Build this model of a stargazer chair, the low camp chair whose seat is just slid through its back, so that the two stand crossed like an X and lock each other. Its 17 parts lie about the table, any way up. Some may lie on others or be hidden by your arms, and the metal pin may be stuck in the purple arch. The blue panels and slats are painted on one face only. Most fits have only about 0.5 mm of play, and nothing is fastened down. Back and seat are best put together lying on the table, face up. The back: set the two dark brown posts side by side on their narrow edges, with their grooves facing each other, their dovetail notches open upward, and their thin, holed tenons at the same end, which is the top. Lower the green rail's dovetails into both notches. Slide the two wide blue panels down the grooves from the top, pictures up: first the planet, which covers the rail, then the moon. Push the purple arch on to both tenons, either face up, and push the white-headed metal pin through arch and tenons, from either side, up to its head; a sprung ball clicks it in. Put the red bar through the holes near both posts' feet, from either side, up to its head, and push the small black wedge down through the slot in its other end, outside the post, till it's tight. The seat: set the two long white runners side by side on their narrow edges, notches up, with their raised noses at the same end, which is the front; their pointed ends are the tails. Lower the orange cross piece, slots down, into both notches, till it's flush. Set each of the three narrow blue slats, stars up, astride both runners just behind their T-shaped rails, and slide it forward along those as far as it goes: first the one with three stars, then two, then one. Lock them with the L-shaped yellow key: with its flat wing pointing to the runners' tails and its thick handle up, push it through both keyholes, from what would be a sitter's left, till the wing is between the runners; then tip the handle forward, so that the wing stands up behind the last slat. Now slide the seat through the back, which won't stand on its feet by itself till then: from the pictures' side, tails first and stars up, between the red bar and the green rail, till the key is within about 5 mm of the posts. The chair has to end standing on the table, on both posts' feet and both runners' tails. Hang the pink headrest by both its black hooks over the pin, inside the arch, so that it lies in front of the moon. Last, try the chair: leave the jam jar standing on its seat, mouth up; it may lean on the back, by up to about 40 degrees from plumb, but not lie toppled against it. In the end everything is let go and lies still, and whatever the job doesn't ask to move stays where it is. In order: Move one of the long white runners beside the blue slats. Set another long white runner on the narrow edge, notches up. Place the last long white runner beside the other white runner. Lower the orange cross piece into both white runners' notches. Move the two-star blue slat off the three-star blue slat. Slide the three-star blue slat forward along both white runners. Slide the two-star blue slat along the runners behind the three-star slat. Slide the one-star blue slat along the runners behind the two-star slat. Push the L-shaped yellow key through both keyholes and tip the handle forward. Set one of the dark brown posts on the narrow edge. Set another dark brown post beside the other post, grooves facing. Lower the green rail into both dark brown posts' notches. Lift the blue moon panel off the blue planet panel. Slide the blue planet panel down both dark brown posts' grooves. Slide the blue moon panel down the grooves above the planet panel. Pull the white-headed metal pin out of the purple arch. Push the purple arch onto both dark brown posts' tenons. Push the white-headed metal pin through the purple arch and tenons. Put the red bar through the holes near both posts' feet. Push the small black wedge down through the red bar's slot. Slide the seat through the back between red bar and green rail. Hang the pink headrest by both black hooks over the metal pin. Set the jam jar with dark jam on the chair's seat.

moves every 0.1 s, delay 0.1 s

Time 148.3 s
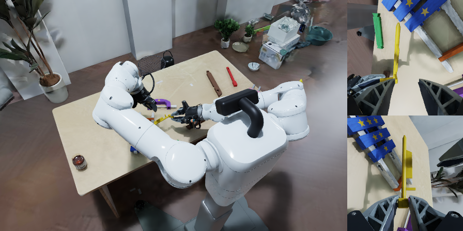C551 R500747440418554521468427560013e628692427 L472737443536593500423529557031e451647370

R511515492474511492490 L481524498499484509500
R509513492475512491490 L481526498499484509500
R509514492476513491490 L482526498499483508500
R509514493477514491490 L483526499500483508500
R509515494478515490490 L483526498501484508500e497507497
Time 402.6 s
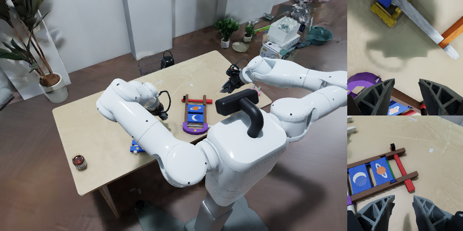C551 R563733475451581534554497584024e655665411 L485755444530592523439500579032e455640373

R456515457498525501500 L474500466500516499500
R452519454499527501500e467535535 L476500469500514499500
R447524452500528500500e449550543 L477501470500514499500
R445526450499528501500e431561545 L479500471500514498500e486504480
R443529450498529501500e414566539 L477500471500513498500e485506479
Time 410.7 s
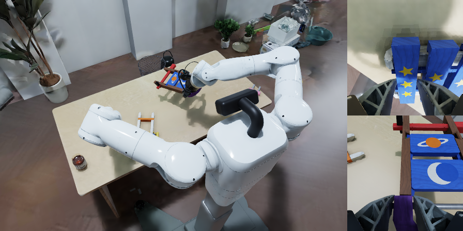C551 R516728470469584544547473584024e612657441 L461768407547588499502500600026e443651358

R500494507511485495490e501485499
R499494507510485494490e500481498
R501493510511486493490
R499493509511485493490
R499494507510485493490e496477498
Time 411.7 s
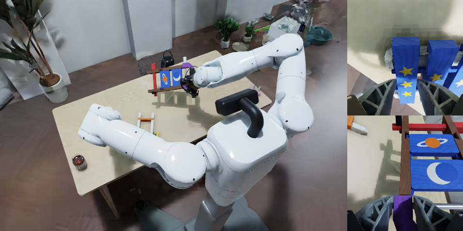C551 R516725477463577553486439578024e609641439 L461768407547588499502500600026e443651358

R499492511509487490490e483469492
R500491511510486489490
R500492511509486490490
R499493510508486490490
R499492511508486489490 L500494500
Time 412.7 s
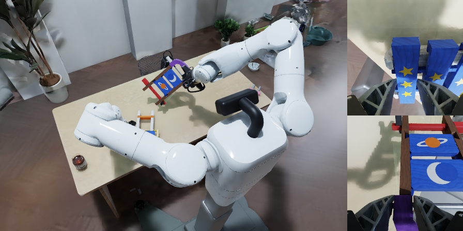C551 R516722483466577553432440543024e596622432 L462756406548588498499503600026e442644353

R499493508505491493490 L509464504499496500490e498485481
R498493508505491493490 L510464503498496499490e498488480
R498494507504491492490 L512463505499496498490
R499494507504490492490 L512463505499496499490
R499493508504490493490 L511464504498496499490
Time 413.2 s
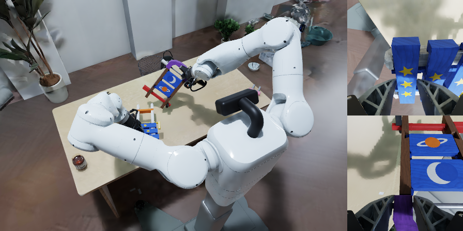C551 R516721485468579552418450526024e592618429 L468739407549587497491508599026e442636346

R499494508504491493490 L513466504498496499490
R498494508504491493490 L515466505498495499490
R498494507503491493490 L516467504498496499490e501492487
R499493508503490493490 L523475505499496500490e501495491
R499494508503490492490 L531481505499496499490
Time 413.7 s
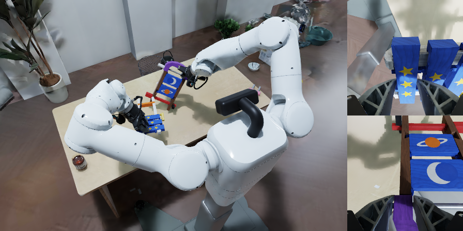C551 R516719488469582549408461508024e588616426 L476724408551586497482514597026e444630342

R499494508503491493490 L533484504498497499490
R498494508503490493490e497499499 L533491505498497500490
R499494508503490493490 L536496505498497500490
R498495507502491494490 L536499503497497499490
R498496506502490493490 L536500503497497499490e501503510
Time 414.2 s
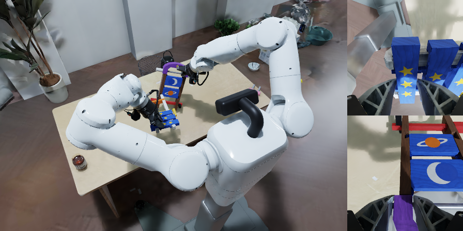C551 R517718490472584547404474489024e585615425 L494719409553585496475519595026e446627344

R498496507502490493490 L536500503497496499490e501504511
R498496507502490493490 L538499503497497498490
R499496507502490494490 L536500503497497499490
R499497507502490494490 L537501503497497500490
R499498507502490493490 L536501502497497500490
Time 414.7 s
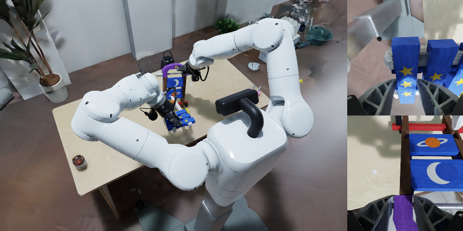C551 R517717493475586544405488470024e582615424 L512719411554584496467526591026e448628351

R498499506502489493490 L536501502497497499490e503506517
R498500506501489494490 L537502503497497499490e503509519
R499500506501490494490 L538502503497497499490
R499504505501494496490 L536506502497497499490
R498509503501497498490 L535511502497497499490
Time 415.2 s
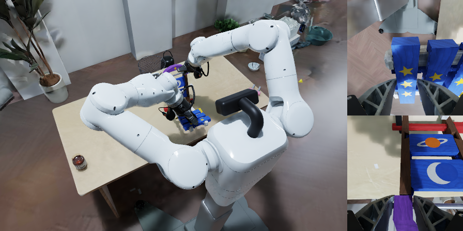C551 R517718495477588541412499453024e580616425 L530720413556583495461531587026e451630360

R499512501500497499490e500508507 L533512501496497499490
R499507501e502506505 L521507500
R498501501 L513510505499499500490e503512513
R497498501 L512513509499497500490e503515515
R498498501 L514513507498498499490
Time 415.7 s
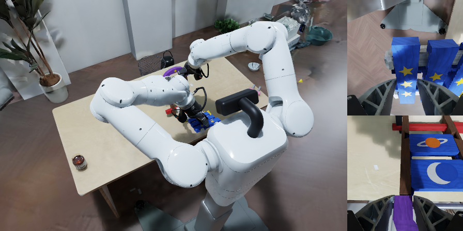C551 R517721495478589540413500451024e579618426 L541727414557582494457536583026e455634369

R498499500 L511510506498498500490
R498499500 L507507505
R498499501 L502504506
L499503508
L498503509
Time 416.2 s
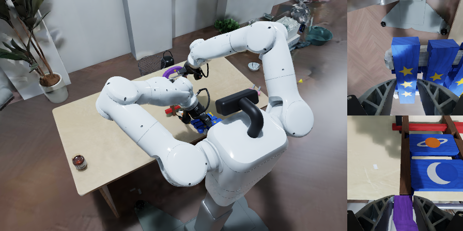C551 R516721496477589541413500451024e579618426 L543729417557582493456537582026e457637373

L498503508
L497503508
L497503507
L499502505
L500501503
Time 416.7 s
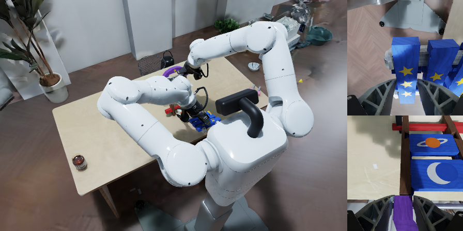C551 R516721496477589540413500451024e579618426 L542731419557582494456537581026e457638374

hold
hold
R500500500 L500501503
R500501500499500499490 L498502506
R500502500498500499490 L497503506502500501490
R499502500498500499490 L498503506
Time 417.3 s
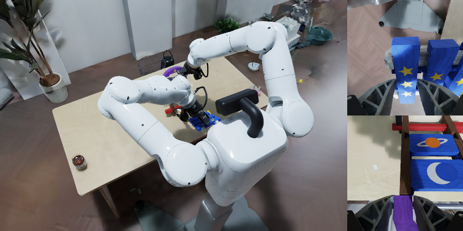C551 R516721496478589539413500451024e579619426 L541731421557582494455536582026e458638375

R499502499 L498502505
R499502500498500499490 L498502506502500501490
R500502500 L498502505
R500502500 L500501502
R500503499
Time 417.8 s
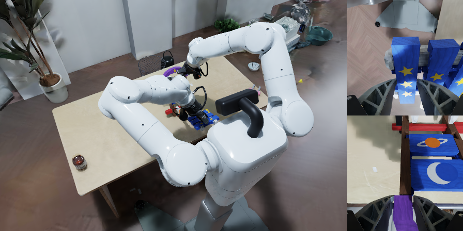C551 R516722496479590537413499451024e578620427 L540732423556583496455534583026e458638375

R500503499
R500503499
R500503499
R500504499
R500504499
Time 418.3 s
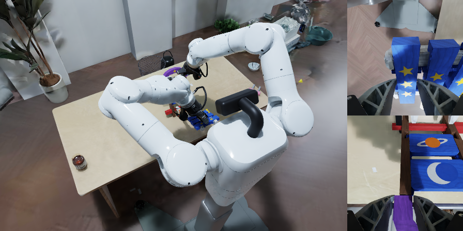C551 R516723496478590537413499451024e578620427 L540732423555583496455534583026e458638375

R501504499
R501503498
R501503498
R501503498
R501503498
R502503498
R502503498
R502503498
R500500500
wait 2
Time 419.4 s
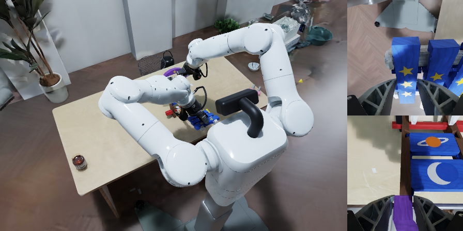C551 R516724496479591537413500451024e578620427 L540732423556583496455534583026e458638375

hold
hold
L499499501499500499490
L499497503
L498497503498500498490
L498496502498500498490
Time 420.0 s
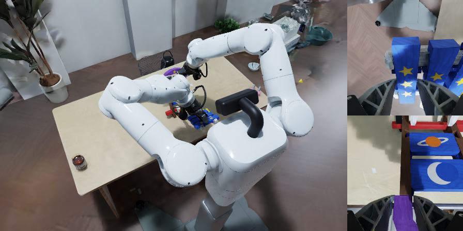C551 R516724496479591537413500451024e578621427 L540731424557582495456536582026e458638375

L497500504
L496502505
L497502503
L498502502
L497503503
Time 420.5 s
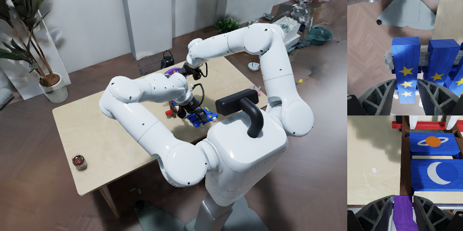C551 R516724496479591537413500451024e578621427 L539731426558581495456537582026e458639376

L496504504
L496504505
L498502502
L498502503
L497503504
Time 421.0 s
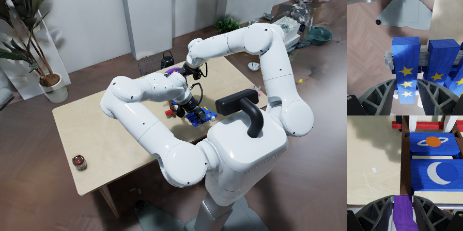C551 R516724496479591537413500451024e578621427 L537733428558581494456537582026e459640377

L497503504
L497503504
L496503505
L496503505
L496503505
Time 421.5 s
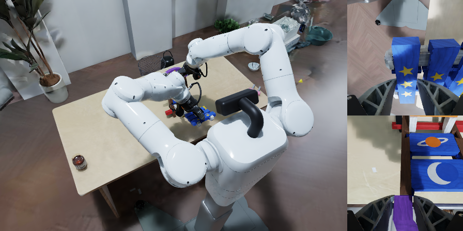C551 R516723496479590537413500451024e578621427 L536734430558581494456537582026e460641378

L496503506
L496503505
L496503505
L496504505
L497503505
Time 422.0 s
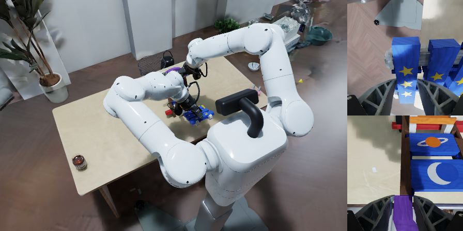C551 R516723496479590537413500451024e578621427 L535735433558581494456537582026e460642379

L497503505
L496503505e499507502
L496503504e498507501
L497502504
L496502505
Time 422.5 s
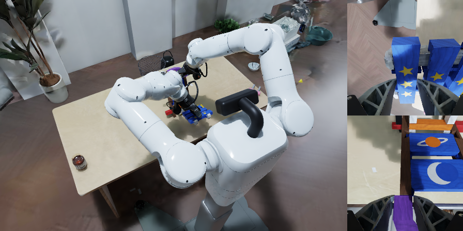C551 R516723496479590537413500451024e578621427 L533737436558581494456537582026e461644380

L497502504
L497503504
L496503505
L496503505
L497503504
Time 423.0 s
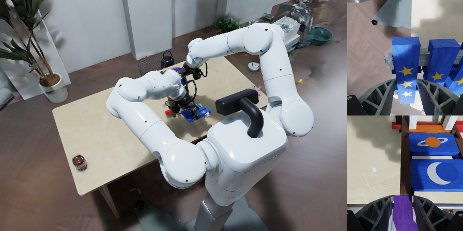C551 R516723496479590537413500451024e578621427 L532738438558581495456537582026e461646382

L497503504
L497503504
L496503504
L496504505
L496503505
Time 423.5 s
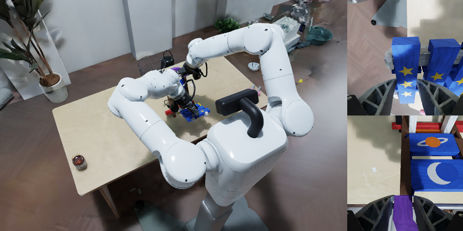C551 R516723496479590537413500451024e578621427 L530739441558581494456537582026e463647383

L497503504
L496503505
L496503504
L496503504
L496503505
